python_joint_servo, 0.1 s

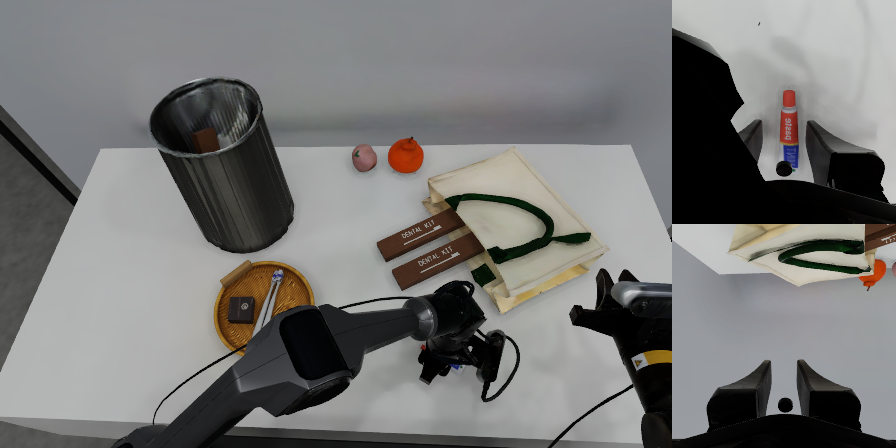R joints -11 55 -9 -6 -21 4, 276 -318 270, 95 -6 -31, 6 100 1, 22. L joints -62 146 -107 0 57 59, 232 -105 17, -1 1 -100, 87 -49 -1, 38. Camera -9 7 851, 54 10 -84, 7 -99 -8
right.servo_j([-0.190, 0.964, -0.155, -0.105, -0.373, 0.070])
right.gripper.move(0.022)
left.servo_j([-1.074, 2.556, -1.863, 0.002, 0.987, 1.027])
left.gripper.move(0.038)

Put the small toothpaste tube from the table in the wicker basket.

right.gripper.move(0.023)
left.servo_j([-1.070, 2.559, -1.866, 0.003, 0.982, 1.019])
left.gripper.move(0.009)
